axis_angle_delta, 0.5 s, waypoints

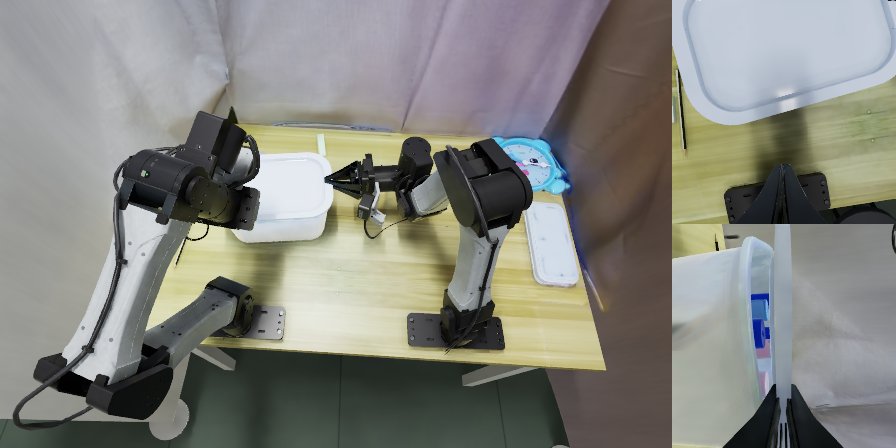R 277 46 148, -11 99 -1, 6 2 100, 6. L 136 197 252, 38 -6 -92, -16 -99 0, 2. Camera -187 26 833, 47 1 -88, 4 -100 2

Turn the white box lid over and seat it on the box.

right position: 0.4 0.2 0.0; rotation: 0.46 0.74 -0.49 0.3; gripper: 0.0
left position: 3.9 2.2 -2.0; rotation: -0.03 -0.27 0.96 7.3; gripper: 0.1
